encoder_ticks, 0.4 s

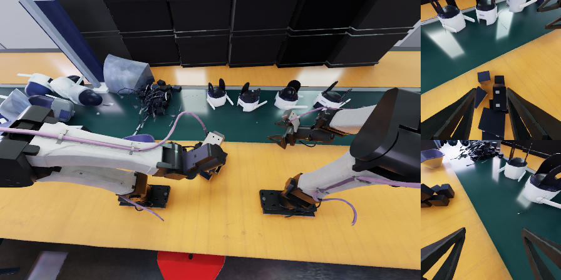R joints -28 89 41 -36 -59 -83, 281 -267 110, 46 73 -51, 85 -52 2, 90. L joints -78 74 35 -15 -36 -37, 158 4 125, 67 -36 -65, -48 -88 -2, 48. Camera -93 -5 594, 54 5 -84, 5 -100 -3
1728,3057,2514,1642,1376,1100,90,1157,2891,2451,1881,1641,1628,48

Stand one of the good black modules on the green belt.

1726,3062,2517,1627,1373,1098,90,1137,2938,2439,1966,1608,1625,48
